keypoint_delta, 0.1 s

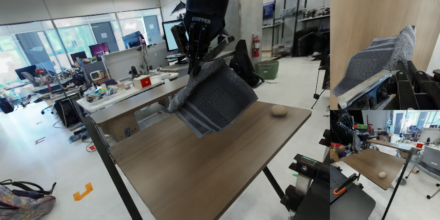R 51 79 372, -26 93 24, -71 -36 61, 9. Camera 341, -9 40 91, 98 21 0

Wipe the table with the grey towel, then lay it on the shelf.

R498500502493495506506502495
